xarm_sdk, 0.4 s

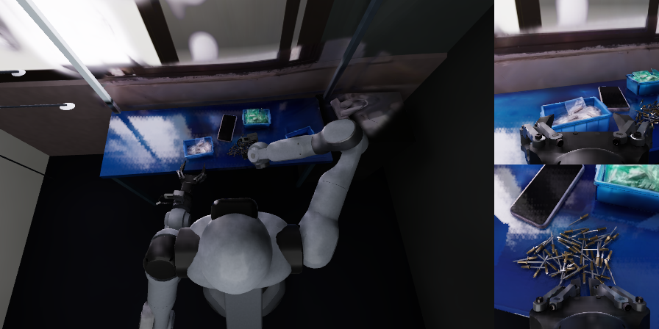R 498 -53 11, 42 11 -90, 26 -97 0, 13. L 416 205 106, 95 -16 -25, -17 -98 -1, 90. Camera -39 -19 1201, 37 -2 -93, -4 -100 0
right.set_servo_cartesian([498.2, -52.7, 10.6, -179.8, -26.1, 14.8])
right.set_gripper_position(124)
left.set_servo_cartesian([416.5, 204.9, 106.1, -177.9, -75.3, -12.0])
left.set_gripper_position(850)

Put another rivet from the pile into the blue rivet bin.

right.set_servo_cartesian([499.6, -51.9, 10.6, -179.8, -26.3, 14.8])
right.set_gripper_position(104)
